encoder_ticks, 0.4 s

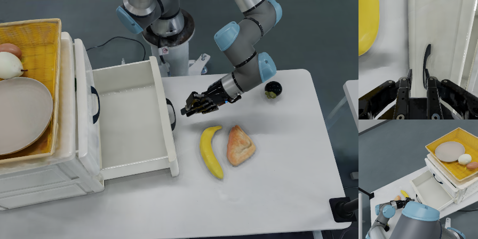R joints 164 -109 -112 -85 50 49, 394 301 90, 48 -62 -62, 39 -48 78, 25. Camera 823 537 984, -39 -25 -89, -46 89 -4
3916,813,775,1080,2622,2603,25

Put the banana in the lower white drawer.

3779,802,852,1338,2867,2322,59
